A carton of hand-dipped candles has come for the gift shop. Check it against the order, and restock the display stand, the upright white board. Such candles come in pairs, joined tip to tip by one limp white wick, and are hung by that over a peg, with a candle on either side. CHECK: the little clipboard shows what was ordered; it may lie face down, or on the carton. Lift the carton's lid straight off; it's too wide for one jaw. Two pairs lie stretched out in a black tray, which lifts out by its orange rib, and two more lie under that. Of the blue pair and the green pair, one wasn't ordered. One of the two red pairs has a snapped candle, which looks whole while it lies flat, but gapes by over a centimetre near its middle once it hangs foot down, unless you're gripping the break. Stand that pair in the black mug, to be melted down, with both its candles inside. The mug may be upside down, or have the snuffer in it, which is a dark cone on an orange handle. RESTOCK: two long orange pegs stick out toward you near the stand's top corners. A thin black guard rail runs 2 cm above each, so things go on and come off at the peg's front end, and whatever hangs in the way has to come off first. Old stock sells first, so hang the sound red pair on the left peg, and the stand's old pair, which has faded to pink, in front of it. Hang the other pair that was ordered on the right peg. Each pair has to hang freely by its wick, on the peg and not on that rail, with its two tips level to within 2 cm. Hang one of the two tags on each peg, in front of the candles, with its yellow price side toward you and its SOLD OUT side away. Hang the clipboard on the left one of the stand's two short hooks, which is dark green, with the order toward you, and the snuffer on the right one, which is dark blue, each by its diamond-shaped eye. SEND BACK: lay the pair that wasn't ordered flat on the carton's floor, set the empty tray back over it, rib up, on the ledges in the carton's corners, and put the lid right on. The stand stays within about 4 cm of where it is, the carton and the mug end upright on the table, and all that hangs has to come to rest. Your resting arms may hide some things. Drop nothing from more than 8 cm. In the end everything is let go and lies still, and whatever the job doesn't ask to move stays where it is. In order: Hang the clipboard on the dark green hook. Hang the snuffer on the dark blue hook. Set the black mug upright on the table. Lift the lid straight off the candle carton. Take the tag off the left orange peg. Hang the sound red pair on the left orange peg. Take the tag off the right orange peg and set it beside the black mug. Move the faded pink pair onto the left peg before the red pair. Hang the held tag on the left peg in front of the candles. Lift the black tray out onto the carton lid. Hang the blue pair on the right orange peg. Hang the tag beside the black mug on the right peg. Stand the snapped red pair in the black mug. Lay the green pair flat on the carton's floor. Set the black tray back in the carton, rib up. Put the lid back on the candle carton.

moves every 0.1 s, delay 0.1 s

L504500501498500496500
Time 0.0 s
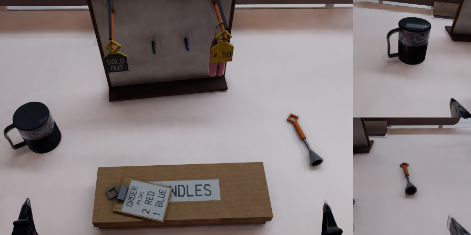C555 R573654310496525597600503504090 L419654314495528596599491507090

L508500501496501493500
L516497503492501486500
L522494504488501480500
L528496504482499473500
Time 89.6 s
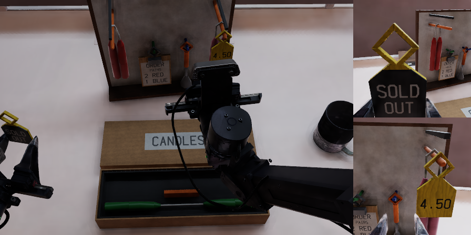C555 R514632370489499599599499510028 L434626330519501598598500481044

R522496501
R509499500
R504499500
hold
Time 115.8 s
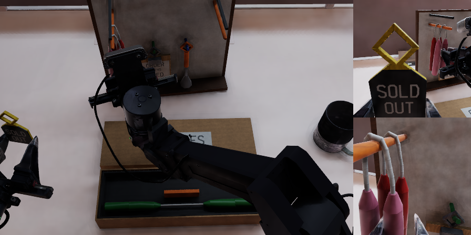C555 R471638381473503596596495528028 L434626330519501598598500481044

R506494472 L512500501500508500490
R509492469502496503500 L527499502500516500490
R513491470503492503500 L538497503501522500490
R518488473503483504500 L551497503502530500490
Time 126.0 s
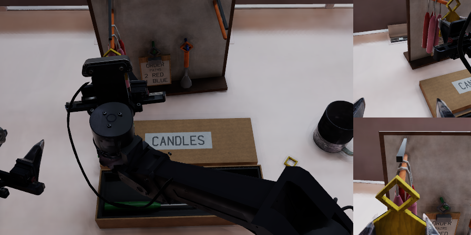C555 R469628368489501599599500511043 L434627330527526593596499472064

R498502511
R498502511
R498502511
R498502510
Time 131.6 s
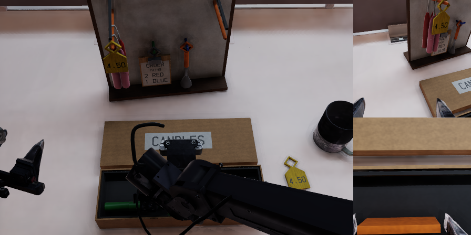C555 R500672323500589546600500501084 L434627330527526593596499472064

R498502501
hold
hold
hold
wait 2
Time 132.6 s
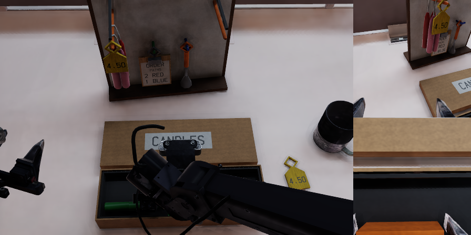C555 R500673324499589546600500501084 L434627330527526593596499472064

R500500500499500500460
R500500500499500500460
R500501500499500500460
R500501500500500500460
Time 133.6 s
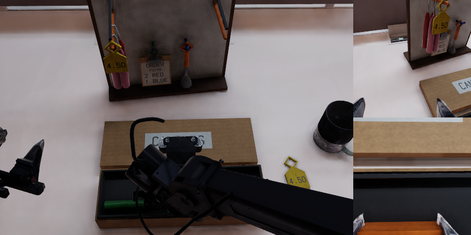C555 R500669324500589546600499501070 L434627330527526593596499472064

R500479515
R501484523
R501492533
R501499537
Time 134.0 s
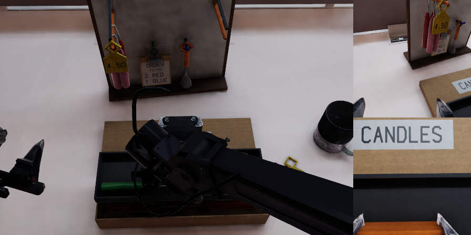C555 R500662329499589546600501501070 L434627330527526593596499472064

R499502539
R499502539
R499506532
R499510526
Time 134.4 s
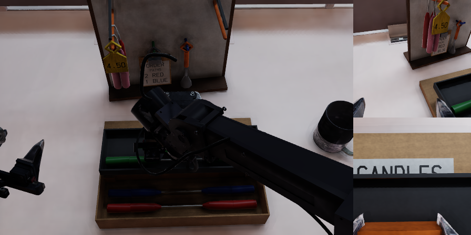C555 R500663344500589546600500500070 L434627330527526593596499472064

R498514517
R496515511
R496513506
R497512504
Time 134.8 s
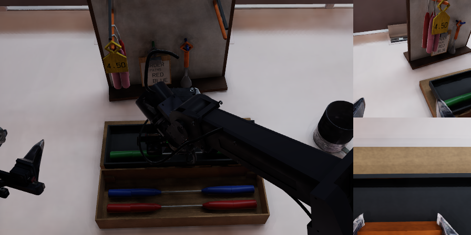C555 R500669351501589545600499501070 L434627330527526593596499472064

R498507503
R498504503
R499502502
hold
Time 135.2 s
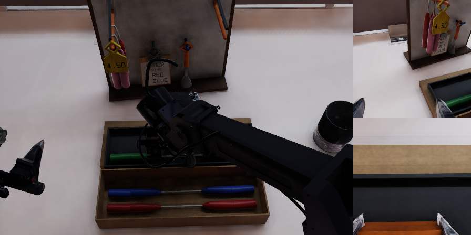C555 R500673351500589546600500501070 L434627330527526593596499472064

hold
hold
R500500501501500500516
R500500500500500500516
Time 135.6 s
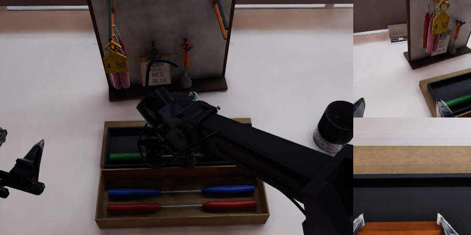C555 R500673352499589546600500501070 L434627330527526593596499472064

R500500500500500500513
hold
hold
hold
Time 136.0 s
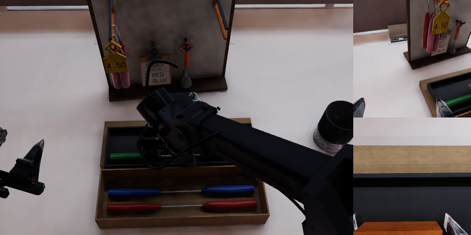C555 R500673352500589546600500501084 L434627330527526593596499472064

hold
R500496499
R500492498
R500483495
R499474493
R500471491499497499500
R503474489498494497500
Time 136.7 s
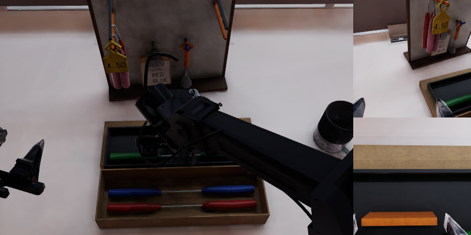C555 R500668350500589545600499502084 L434627330527526593596499472064

R508483487496487493500
R509489486494480490500
R511490485492473488500
R514489484490469487500
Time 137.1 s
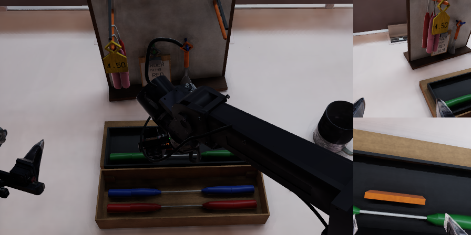C555 R502663346501592540598491520084 L434627330527526593596499472064

R515488483490467488500
R514489482489466488500
R514493482489465489500
R515497481489464491500
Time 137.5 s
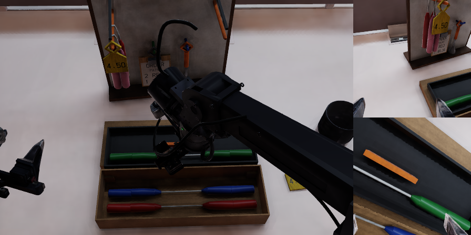C555 R507659342501596528580482557084 L434627330527526593596499472064

R515503481489464492500
R515507480488464493500
R514511480488464495500
R515511480488463496500
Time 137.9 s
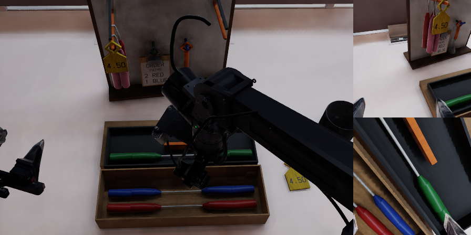C555 R513661336502599515546485588084 L434627330527526593596499472064

R513509482490467498500
R511508484490470499500
R507505487492478500500
R505503490494485501500
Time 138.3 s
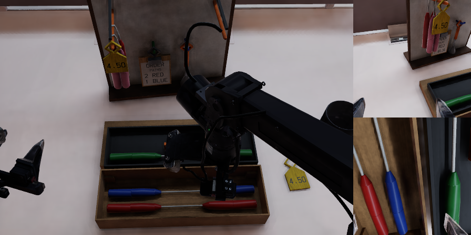C555 R517665332502600504509496600084 L434627330527526593596499472064

R502502492496492501500
R501500494498497501500
R500498495
R499498496
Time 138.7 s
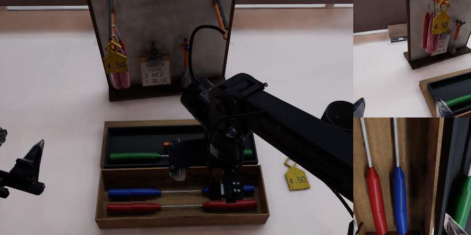C555 R518666330502600501499499600084 L434627330527526593596499472064

R499498497
R498498497
R499498497
R500499498
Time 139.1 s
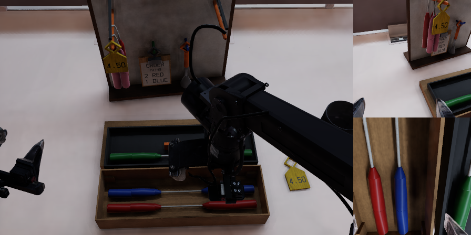C555 R518666330501600501499499600084 L434627330527526593596499472064

hold
hold
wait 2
R500502500500500500460
R500503500500500500460
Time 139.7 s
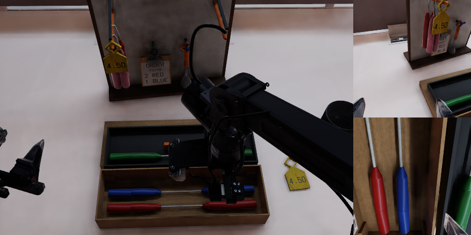C555 R518666329501600500499500600084 L434627330527526593596499472064

R499506501500500500460
R499508501501499501475
R499510501501499501488
R499511501
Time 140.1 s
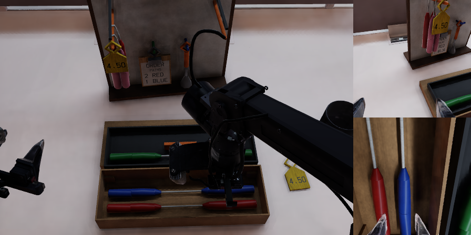C555 R518668329501600499499501600028 L434627330527526593596499472064

R498511503
R498512502
R498516502
R499521502
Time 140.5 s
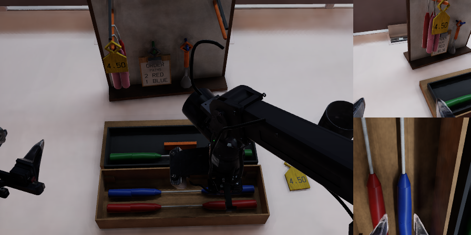C555 R518672328501600500498500600027 L434627330527526593596499472064

R499521502
R498519503
R498514503
R499510503
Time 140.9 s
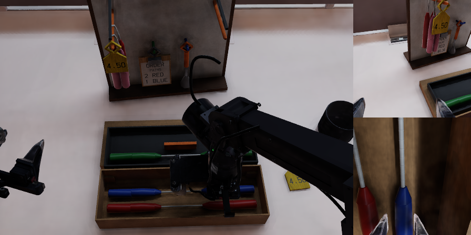C555 R518678328500600500498500600027 L434627330527526593596499472064

R499505502
R500504502
R500503502
R500503502
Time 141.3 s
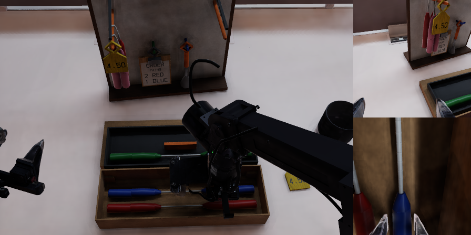C555 R518680329500600500498500600027 L434627330527526593596499472064

R500503502
R500503501
R500502501
R500501501
hold
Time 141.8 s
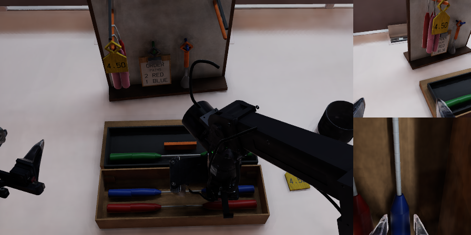C555 R518680329500600500498500600027 L434627330527526593596499472064

hold
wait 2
R500500500499500499473
R500500500499499499473
R500499500500500500485
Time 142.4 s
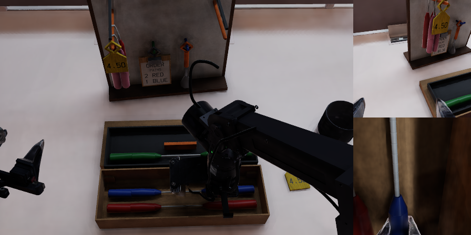C555 R518681329500600500498500600016 L434627330527526593596499472064

R500499500500500500485
R500499500500500500485
R500496500
R500491500
R500482500
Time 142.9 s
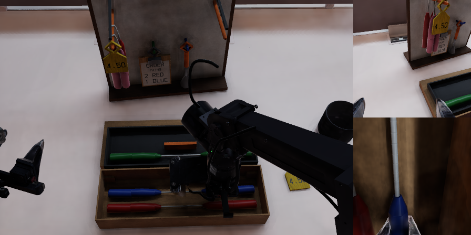C555 R518680329501600499498501600016 L434627330527526593596499472064

R500475500
R499467500503500501490
R498463499505500501490
R496457499510500500490
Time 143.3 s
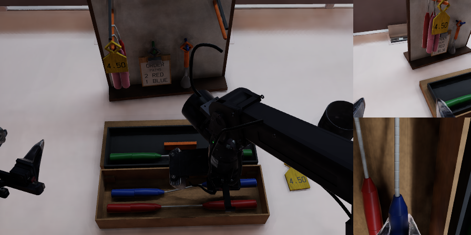C555 R518673329500600500498500600016 L434627330527526593596499472064

R496453500513500499490
R492449501520501499490
R488447502525502499490
R480448502530502499490
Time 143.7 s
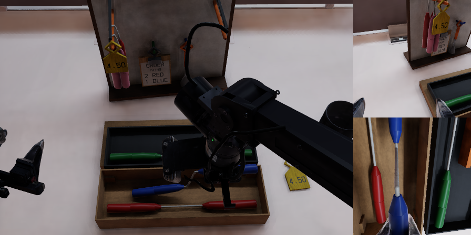C555 R515654328500598520496480598016 L434627330527526593596499472064

R476450504533502500490
R470456506534502501490
R467461507534503501490
R465469506530503501490
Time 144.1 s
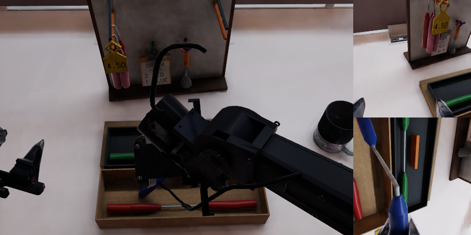C555 R504637327500583555494445583016 L434627330527526593596499472064

R465474506527503501490
R473473507521503502490
R478468506517503502490
R489459506511503502490
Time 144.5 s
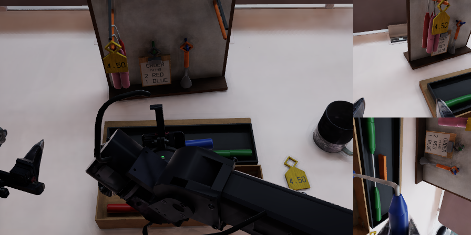C555 R492628327500565576494424565016 L434627330527526593596499472064

R497458504507503501490
R506467506503502502490
R509477508502501504490
R515488514502499506490
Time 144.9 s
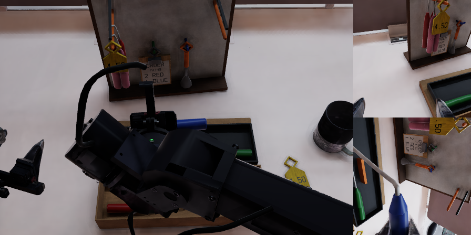C555 R490617328499560580496420560016 L434627330527526593596499472064

R517491518503497510490
R521493526507495513490
R522493531510492515490
R526491538514490516490
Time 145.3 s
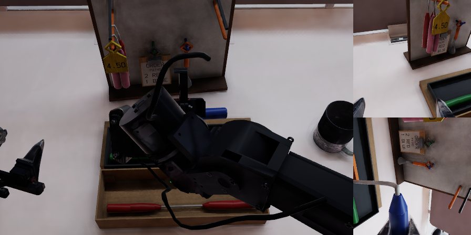C555 R500617335490559580501420559016 L434627330527526593596499472064

R528488542518488517490
R531487545522487516490
R531485546525486515490
R528483545527487512490
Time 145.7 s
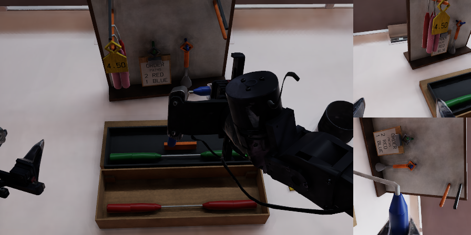C555 R514620351471542586509412546016 L434627330527526593596499472064

R524481542527488509490
R516481536526490506490
R514484532523492503490
R509484525519494502490
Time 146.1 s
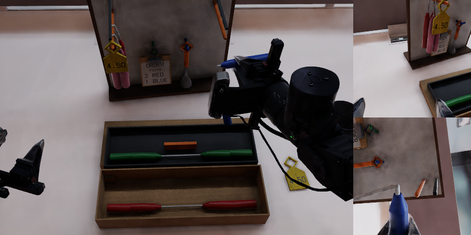C555 R525620366457516589512404523016 L434627330527526593596499472064

R507484521516496501490
R502484517512497501490
R500484514509499501490
R499486510506499502490
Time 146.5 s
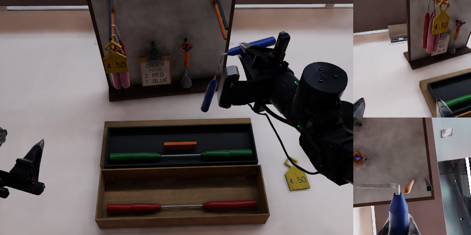C555 R527619373453505588511401512016 L434627330527526593596499472064

R499488507505500502490
R500488504504500502490
R500488502504500502490
R500488502504500501490
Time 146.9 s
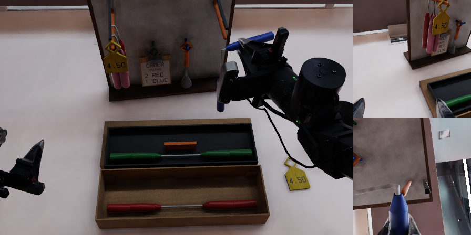C555 R527619375452504588511401511016 L434627330527526593596499472064

R501489502504501501490
R501490502504501501490
R501492501503501501490
R500495501
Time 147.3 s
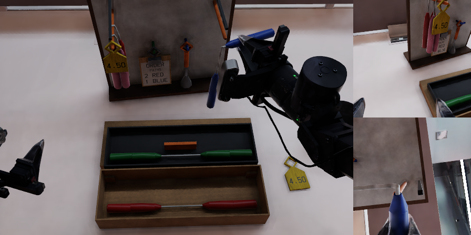C555 R527617375452502588512401508016 L434627330527526593596499472064

R500497500
hold
hold
hold
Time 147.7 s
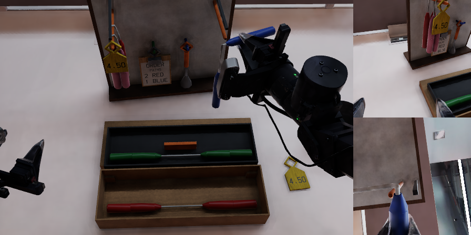C555 R527616376452500588512401507016 L434627330527526593596499472064

hold
hold
hold
hold
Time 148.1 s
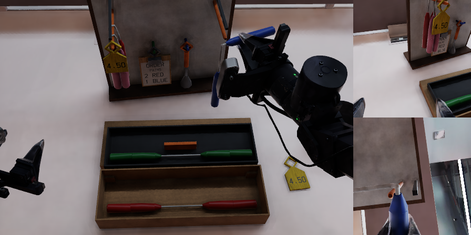C555 R527616376452500588512401507016 L434627330527526593596499472064

hold
hold
R500500502
R500501503
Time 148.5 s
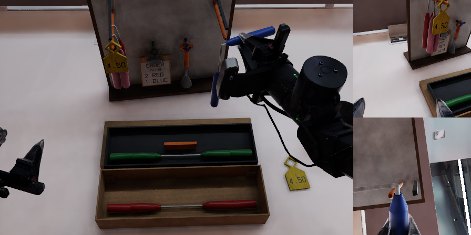C555 R527616376452500588512401507016 L434627330527526593596499472064

R501501506
R501502508
R501502510
R500502510
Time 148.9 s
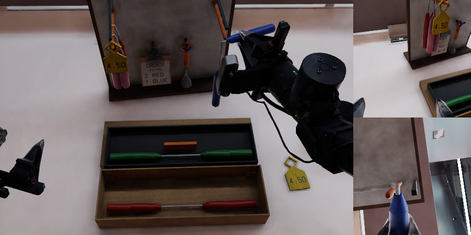C555 R527616378453500588513401506016 L434627330527526593596499472064

R500502509
R500503509
R500504509
R500505510
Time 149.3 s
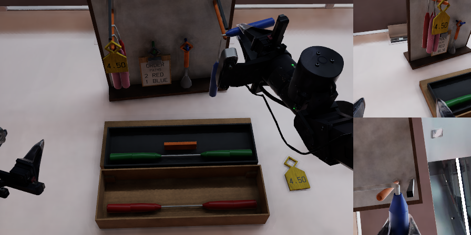C555 R527615381453499588513401505016 L434627330527526593596499472064

R500504511
R499504513498500500490
R499505515
R498505517
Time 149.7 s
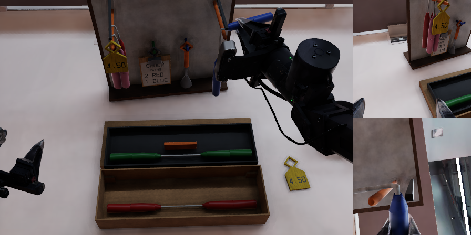C555 R527615385453499588513401505016 L434627330527526593596499472064

R499505518
R499505518
R501505516
R503505514498499501490
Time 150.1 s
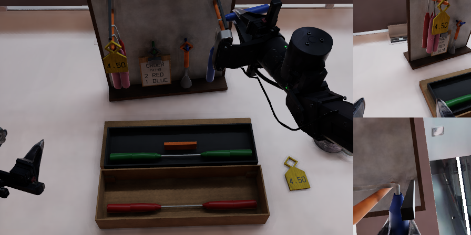C555 R526616392454499589513401506016 L434627330527526593596499472064

R507507509496499506490
R510509504493499510490
R509513501489500518490
R507518499486500526490
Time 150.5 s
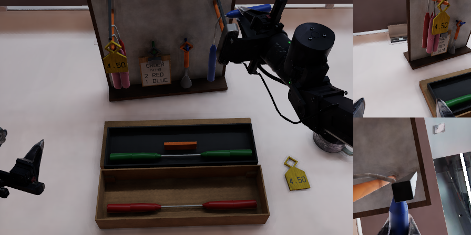C555 R528617395453499588519402509016 L434627330527526593596499472064

R503522497484501531490
R500522496483502532490
R497520496483503533490
R496520496483504533490
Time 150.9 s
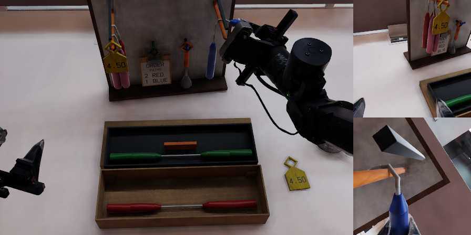C555 R529625394455499589555421527016 L434627330527526593596499472064

R495521496483504532490
R495521496484504531490
R494519497485503529490
R493517497486502527490
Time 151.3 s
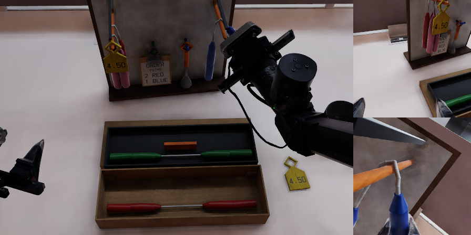C555 R526630392459499591581454536016 L434627330527526593596499472064

R493517498487501525490
R493518498487501524490
R495517498489501519490
R497515499491501514490
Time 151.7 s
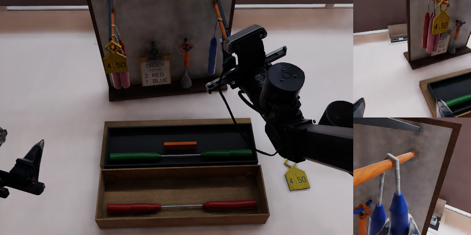C555 R523634391460498591591486540016 L434627330527526593596499472064

R499511499494501507490
R501508500496500502490
R501508500
R501508500
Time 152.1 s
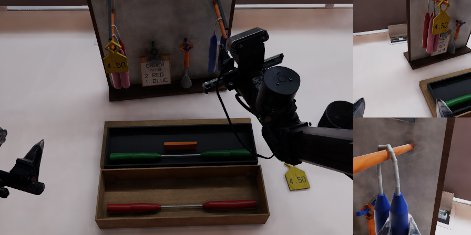C555 R522636391460498592592497540016 L434627330527526593596499472064

R501507500
R501508500
R501507500
R501506500
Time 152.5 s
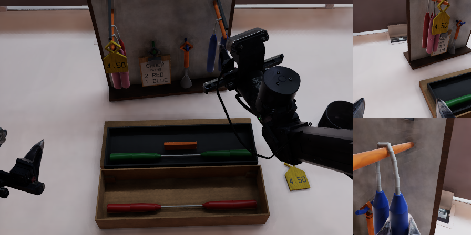C555 R522636391460499592592497540016 L434627330527526593596499472064

R501504500
R500503500
hold
hold
